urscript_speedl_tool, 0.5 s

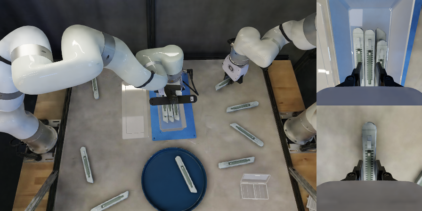R 318 942 580, 1 100 0, 52 -1 -85, 22. L 39 919 484, 0 100 -1, 100 1 9, 26. Camera 978, -1 90 43, 100 1 0

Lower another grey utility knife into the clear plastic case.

speedl(in_tool([-0.001, 0.000, -0.054, 0.00, 0.00, 0.00]), a=5) # right
rq_move(255) # right
speedl(in_tool([0.000, 0.001, -0.054, 0.00, 0.00, 0.00]), a=5) # left
rq_move(183) # left
